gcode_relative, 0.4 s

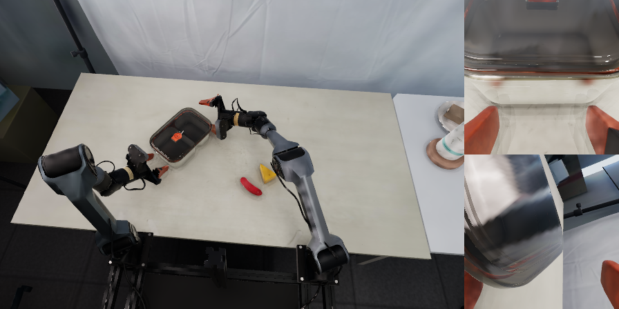R 510 120 70, 24 94 -25, 40 14 91, 99. L 306 272 29, 66 -48 -57, -58 -82 2, 73. Camera -141 -34 957, 48 3 -88, 8 -100 1

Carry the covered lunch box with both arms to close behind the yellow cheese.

T1 G91 G1 X-24.7 Y18.8 Z0.4 A0.6 B1.2 C3.5 S99.4
T2 G91 G1 X10.3 Y-7.8 Z7.6 A-0.5 B-2.1 C-0.9 S71.8
